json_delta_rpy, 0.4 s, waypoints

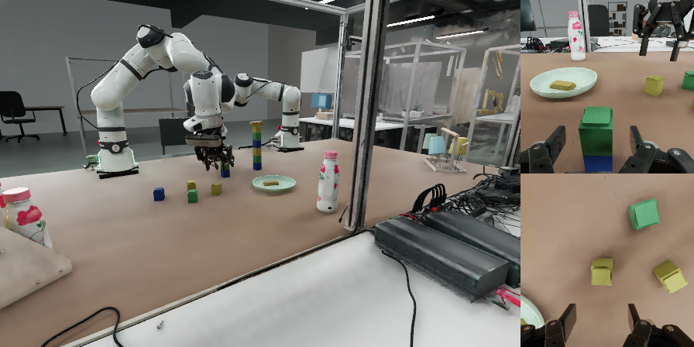R 497 -223 99, -15 14 -98, -67 -74 -1, 64. L 325 -108 51, 96 0 -29, 0 -100 0, 76. Camera 1441 -610 386, -81 51 -29, 53 85 0

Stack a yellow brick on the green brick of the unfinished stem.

{"right": {"position": {"x": 16.9, "y": -9.1, "z": -35.2}, "rotation": {"roll": -0.2, "pitch": 0.7, "yaw": -2.1}}, "left": {"position": {"x": -3.6, "y": 3.7, "z": 3.4}, "rotation": {"roll": 0.5, "pitch": 0.6, "yaw": 0.1}}}
